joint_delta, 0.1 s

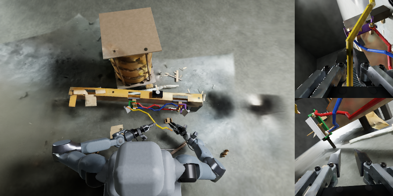R joints -69 46 -7 54 78 31 -71, 339 -246 177, 64 77 0, 67 -55 -50, 27. L joints 36 -36 57 -119 76 16 -10, 296 -97 383, 43 -90 -11, 27 24 -93, 12. Camera 57 -22 1546, 36 -2 -93, -2 -100 1

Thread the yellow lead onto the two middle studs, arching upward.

L472435457438392506625488
